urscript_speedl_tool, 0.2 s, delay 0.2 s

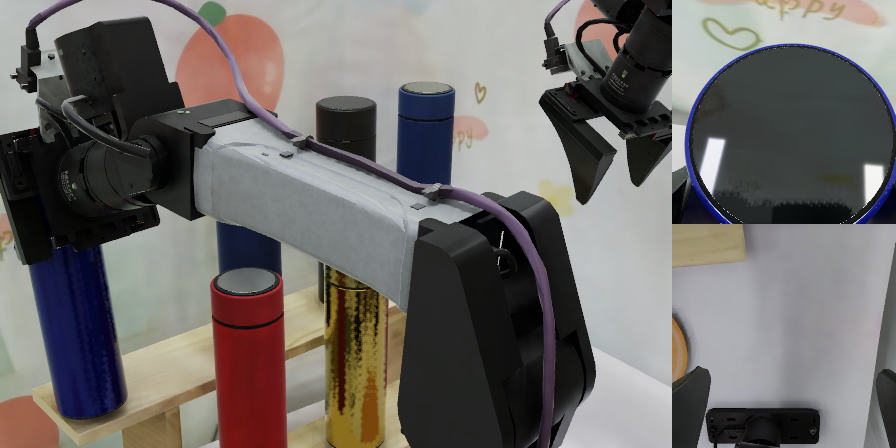R 303 325 961, -26 89 37, 81 -1 58, 87. L -238 294 728, -62 36 70, 74 -2 67, 64. Camera 631, 0 36 93, 100 0 0

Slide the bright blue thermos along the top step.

speedl(in_tool([0.000, 0.000, 0.000, 0.00, 0.00, 0.00]), a=5) # right
rq_move(0) # right
speedl(in_tool([-0.006, 0.004, 0.001, 0.01, -0.01, -0.01]), a=5) # left
rq_move(188) # left
